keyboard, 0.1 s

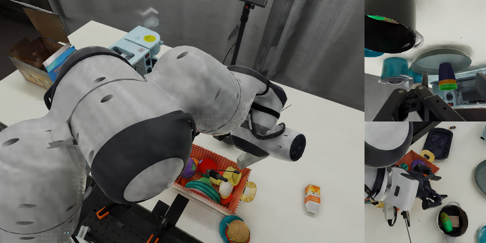R 148 696 503, -39 65 65, -88 -6 -46, 66. Camera 871, 0 80 60, 100 0 0

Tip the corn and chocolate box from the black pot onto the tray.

> d4 f3 w3 i1 q3 j1 x1
